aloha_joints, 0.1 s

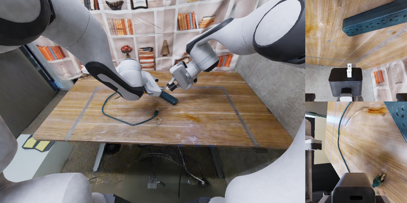R joints -16 38 20 -99 41 106 4, 587 -93 171, -33 76 -56, 19 -53 -83, 29. L joints 14 26 -33 -123 -103 141 12, 570 -13 192, 35 -85 -40, 92 39 -2, 78. Camera 15 4 628, 69 3 -73, 3 -100 -2
[0.248, 0.451, -0.571, -2.143, -1.800, 2.468, 0.202, 1.00, -0.272, 0.668, 0.345, -1.729, 0.715, 1.852, 0.072, 0.38]

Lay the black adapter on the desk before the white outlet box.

[0.263, 0.407, -0.578, -2.183, -1.806, 2.449, 0.214, 1.00, -0.295, 0.680, 0.366, -1.713, 0.733, 1.840, 0.045, 0.00]
